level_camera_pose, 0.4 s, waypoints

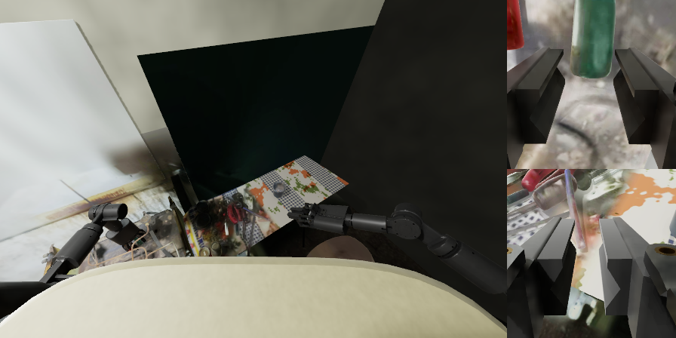R 159 622 343, -69 58 44, 54 0 84, 14. L -590 916 331, -3 100 3, 51 -1 86, 29. Base. Camera 771, 0 73 68, 100 0 0
R540656336431558544554500584014 L352729333497600503551499586029 B500500500

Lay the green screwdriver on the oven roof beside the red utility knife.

R540656336431558544554500584015 L352712333497600503552499586030
